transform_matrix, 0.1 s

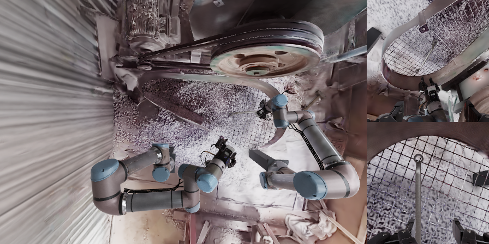R 454 -276 502, -24 -8 -97, -96 -12 25, 58. L 256 43 872, 37 -53 -77, 82 57 0, 87. Camera 459 299 1734, -10 2 -100, 5 -100 -2
right matrix: 0.134 -0.961 -0.243 0.454 -0.990 -0.116 -0.084 -0.276 0.052 0.252 -0.966 0.502; gripper: 0.058
left matrix: -0.431 0.825 0.365 0.256 0.634 0.565 -0.528 0.043 -0.642 0.004 -0.767 0.872; gripper: 0.087

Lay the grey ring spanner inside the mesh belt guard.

done
